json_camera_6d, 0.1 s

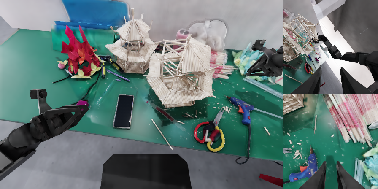R 461 -94 535, -27 29 92, 59 -70 40, 19. L -167 43 344, 90 -42 -10, -6 9 -99, 34. Base. Camera 550, 0 -50 -87
{"right": {"position": [0.461, -0.094, 0.535], "rotation": [-0.760, -0.649, -0.018, 0.591, -0.702, 0.397], "gripper": 0.019}, "left": {"position": [-0.167, 0.043, 0.344], "rotation": [-0.425, -0.904, -0.056, -0.064, 0.091, -0.994], "gripper": 0.034}, "base": [0.000, 0.000, 0.000]}

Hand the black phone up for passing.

{"right": {"position": [0.462, -0.094, 0.535], "rotation": [-0.761, -0.649, -0.017, 0.591, -0.703, 0.397], "gripper": 0.020}, "left": {"position": [-0.167, 0.043, 0.344], "rotation": [-0.426, -0.903, -0.057, -0.064, 0.092, -0.994], "gripper": 0.035}, "base": [-0.009, 0.004, 0.000]}
